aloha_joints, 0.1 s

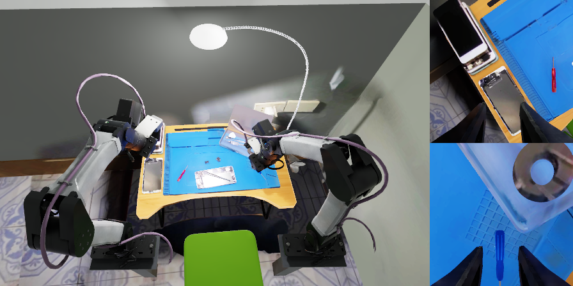R joints 27 100 55 -31 -2 -3, 301 -155 29, 20 13 -97, 50 -87 -2, 31. L joints -10 74 60 -50 5 18, 297 243 169, 42 -16 -89, -48 -88 -6, 30. Camera -179 45 891, 56 -3 -83, -2 -100 3
[-0.172, 1.288, 1.039, -0.869, 0.087, 0.321, 0.33, 0.463, 1.742, 0.954, -0.541, -0.027, -0.057, 0.34]

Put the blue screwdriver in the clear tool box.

[-0.079, 1.190, 1.001, -0.931, 0.074, 0.245, 0.34, 0.472, 1.761, 0.940, -0.527, -0.015, -0.051, 0.34]
